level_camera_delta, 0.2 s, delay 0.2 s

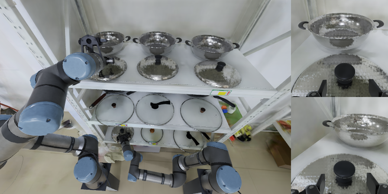R -240 1170 545, -32 40 86, 94 -1 35, 69. L -225 339 560, -11 47 88, 99 0 13, 69. Camera 1239, 0 75 66, 100 0 0

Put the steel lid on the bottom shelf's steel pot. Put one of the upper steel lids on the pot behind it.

R485509537500501501460 L491513548501500500460
